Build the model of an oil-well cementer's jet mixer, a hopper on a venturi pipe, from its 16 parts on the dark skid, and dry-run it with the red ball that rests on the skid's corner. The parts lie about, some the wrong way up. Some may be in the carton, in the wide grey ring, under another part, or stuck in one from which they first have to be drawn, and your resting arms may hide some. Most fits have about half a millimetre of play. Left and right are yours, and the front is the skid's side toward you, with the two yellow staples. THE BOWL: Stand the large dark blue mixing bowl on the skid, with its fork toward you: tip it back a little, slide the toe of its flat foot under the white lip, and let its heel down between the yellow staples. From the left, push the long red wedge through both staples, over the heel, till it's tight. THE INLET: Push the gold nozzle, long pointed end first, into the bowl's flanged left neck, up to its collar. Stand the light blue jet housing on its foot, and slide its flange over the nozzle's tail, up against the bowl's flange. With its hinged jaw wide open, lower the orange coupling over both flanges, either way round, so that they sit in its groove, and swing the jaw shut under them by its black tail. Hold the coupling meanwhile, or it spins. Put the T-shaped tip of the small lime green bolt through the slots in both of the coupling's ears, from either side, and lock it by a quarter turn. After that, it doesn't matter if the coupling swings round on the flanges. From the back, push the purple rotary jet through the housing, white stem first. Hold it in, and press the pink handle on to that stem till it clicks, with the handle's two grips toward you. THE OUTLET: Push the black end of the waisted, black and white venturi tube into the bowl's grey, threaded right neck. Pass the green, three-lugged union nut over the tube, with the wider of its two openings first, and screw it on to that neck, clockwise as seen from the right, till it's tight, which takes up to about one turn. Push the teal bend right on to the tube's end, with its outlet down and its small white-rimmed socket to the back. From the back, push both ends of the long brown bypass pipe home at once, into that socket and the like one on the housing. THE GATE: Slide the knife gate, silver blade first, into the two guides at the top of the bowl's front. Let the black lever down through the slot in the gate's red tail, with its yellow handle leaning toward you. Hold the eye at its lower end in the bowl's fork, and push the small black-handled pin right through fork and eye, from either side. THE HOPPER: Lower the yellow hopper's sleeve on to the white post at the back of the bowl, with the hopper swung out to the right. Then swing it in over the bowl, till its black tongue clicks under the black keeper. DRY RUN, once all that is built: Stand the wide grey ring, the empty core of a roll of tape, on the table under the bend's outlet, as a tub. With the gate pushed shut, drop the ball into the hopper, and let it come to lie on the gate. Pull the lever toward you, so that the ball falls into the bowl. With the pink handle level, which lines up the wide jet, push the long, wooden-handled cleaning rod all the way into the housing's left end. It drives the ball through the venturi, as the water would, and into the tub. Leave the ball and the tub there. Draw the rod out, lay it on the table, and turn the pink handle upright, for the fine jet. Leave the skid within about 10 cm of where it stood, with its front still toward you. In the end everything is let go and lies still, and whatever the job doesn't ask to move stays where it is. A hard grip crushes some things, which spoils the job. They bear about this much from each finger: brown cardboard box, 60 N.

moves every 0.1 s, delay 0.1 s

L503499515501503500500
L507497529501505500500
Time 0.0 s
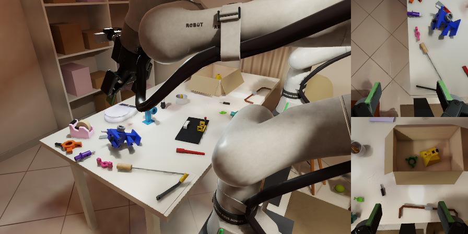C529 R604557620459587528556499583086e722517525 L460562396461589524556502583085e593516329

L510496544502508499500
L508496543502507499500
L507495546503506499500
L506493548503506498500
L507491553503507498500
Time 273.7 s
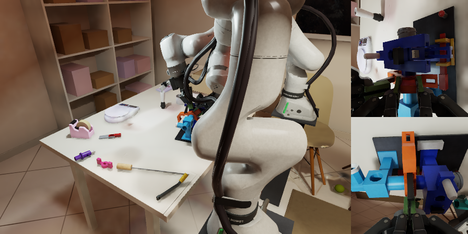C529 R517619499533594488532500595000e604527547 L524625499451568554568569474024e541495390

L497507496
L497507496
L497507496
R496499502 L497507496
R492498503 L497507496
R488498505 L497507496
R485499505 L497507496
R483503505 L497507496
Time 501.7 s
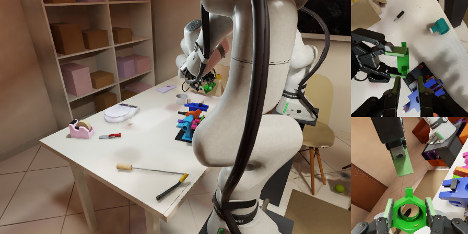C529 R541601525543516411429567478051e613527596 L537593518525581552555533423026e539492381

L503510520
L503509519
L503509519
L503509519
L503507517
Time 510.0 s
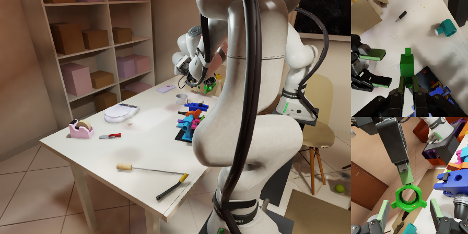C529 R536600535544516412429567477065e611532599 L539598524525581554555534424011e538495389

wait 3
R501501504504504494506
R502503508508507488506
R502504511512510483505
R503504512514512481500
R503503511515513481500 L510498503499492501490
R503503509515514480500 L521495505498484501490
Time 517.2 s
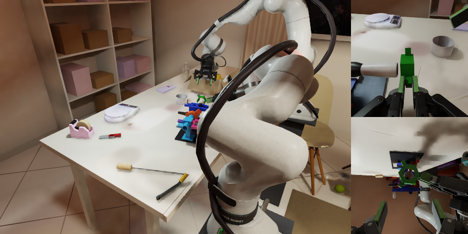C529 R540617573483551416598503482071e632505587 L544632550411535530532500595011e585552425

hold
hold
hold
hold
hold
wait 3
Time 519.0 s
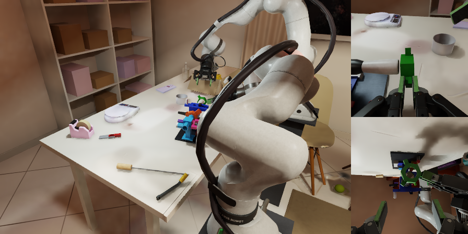C529 R539618573483551416598503482071e631505588 L544633549411535530532501595011e586552424

L495493487503501501490
L495492486503501501490
L496492487503501501490
L495493488503501501490
L495494488503501501490
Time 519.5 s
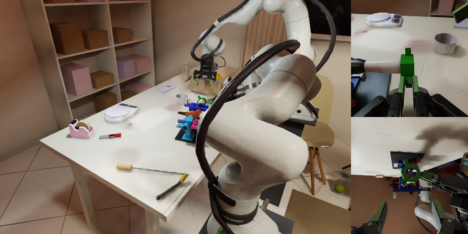C529 R539618573483551416598503482071e631505588 L544633547411535530533501594011e587551424

L494494489503501501490
L494494489503500501490
L494494489503500501490
L495496489
L493500489
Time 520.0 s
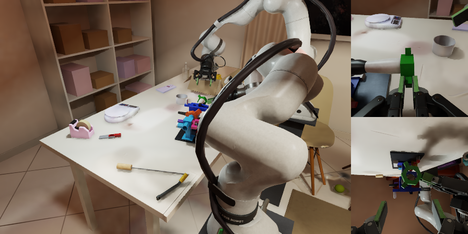C529 R539618573483551416598503482071e631505588 L544632547412534532533499594011e587550423

L492503491
L491505493
L492505494
L494504495
L498502498
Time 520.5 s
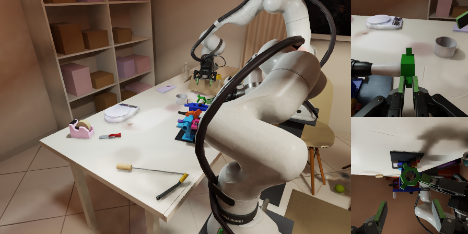C529 R539618573483551416598503482071e631505588 L543632545412534532534499594011e588547421

L503499502
L505497504
L504498504
L504498504
L503499504
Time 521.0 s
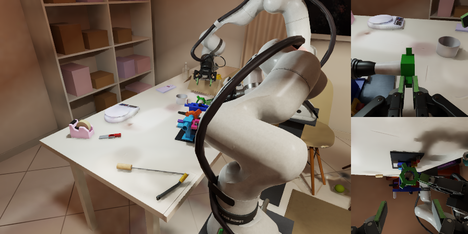C529 R539618573483551416598503482071e631505588 L542632544411533532533499594011e588547421

L502501503
L501502502
L500503501
L500504501
L500504501
L499504501
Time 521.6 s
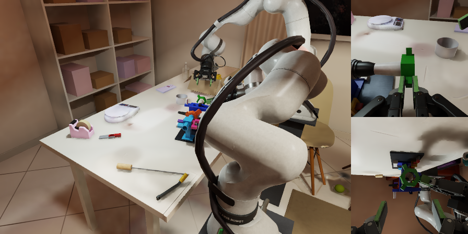C529 R539618573483551416598503482071e631505588 L543631544411533532533498594011e588547421

L499503502
L499502502
L499501502
hold
hold
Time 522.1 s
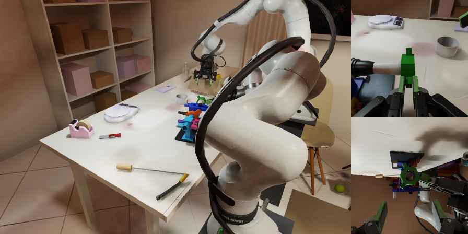C529 R539618573483551416598503483071e631505588 L543632545411533532533499594011e588548421

hold
hold
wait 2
L500499499499498500490
L500498500499496500490
L500498500499497499490
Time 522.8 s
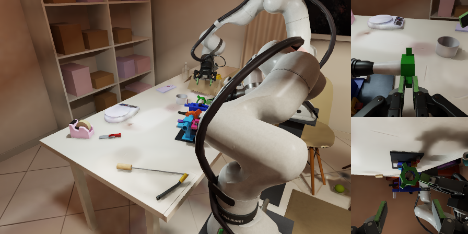C529 R539618573483551416598503483071e631505588 L543632544411534530532500595011e588548422

L499499500
L498500499
L498500497
L498500495
L498500494
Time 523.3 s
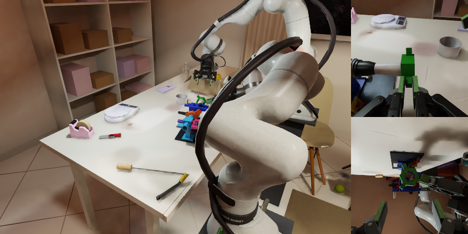C529 R539618573483551416598503483071e631505588 L542631544411534528530500595011e587549422

L498500492
L497500490
L496500489
L497500488
L498499489
L499498490
L499497490
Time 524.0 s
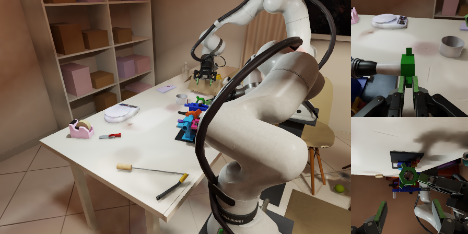C529 R539618573483551416598503483071e631505588 L542632543410534528530501595011e587548422

L499497490
L499497490
L499497490
L498498491
L497498494
L495499497
L496500499
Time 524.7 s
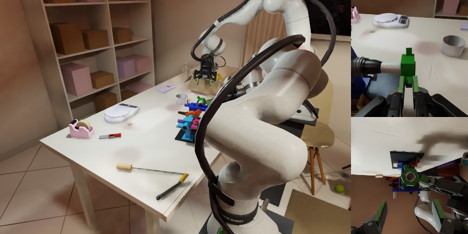C529 R539618573483551416598503482071e631505588 L542631541411535528530500595011e588546421

L497500501
L499500503
L500499503
L501499503
L501500503
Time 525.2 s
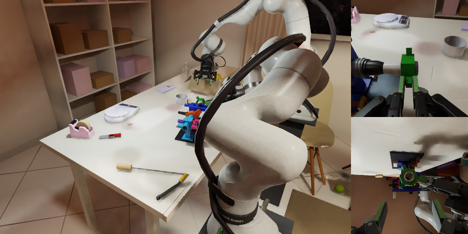C529 R540618573483551416598503482071e631505588 L541631540411535528530500595011e588545420

L501500502
L501500502
L501500502
L500500502
L500500502
L500500502
L500500502
L500500502
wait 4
L498500496
L496500490500499501490
L495499485
L494498480
L494498476
L494497473
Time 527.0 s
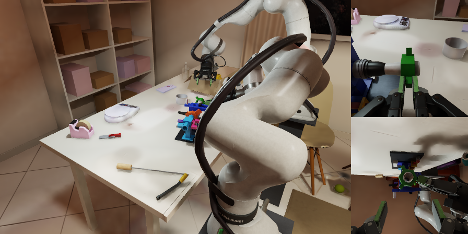C529 R540618573483551416598503483071e631505588 L540631539410533528530500595011e589545420

L494497472
L494497471
L494497470
L494497469498500497490
L494497470498500497490
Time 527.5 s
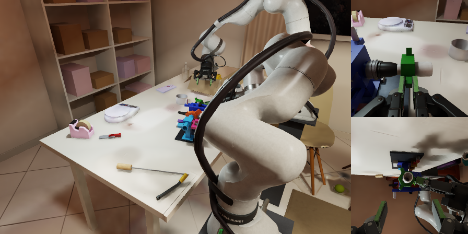C529 R540618573483551416598503483071e631505588 L538631534409531528530500595011e591542417

L494498471498500497490
L495498475499500497490
L496499477
L497499479
L497499480
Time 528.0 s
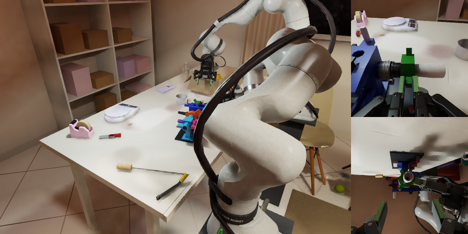C529 R540618573483551416598503483071e631505588 L536631529409532528530500595011e591538414

L497499480499499498490
L497499481498499498490
L498499481498499497490
L498499483
L498498484
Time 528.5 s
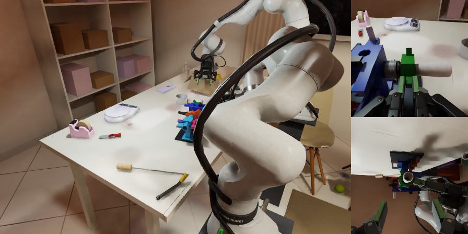C529 R540618573483551416598503483071e631505588 L535631526409532528529501596011e592537413

L498498486
L498499486
L499499487
L499499487
L499499488
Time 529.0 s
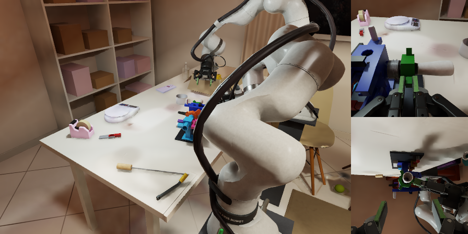C529 R540618573483551416598503483071e631505588 L535631525409533527529501596011e591536412

L498499491
L499499495
L499500498
hold
hold
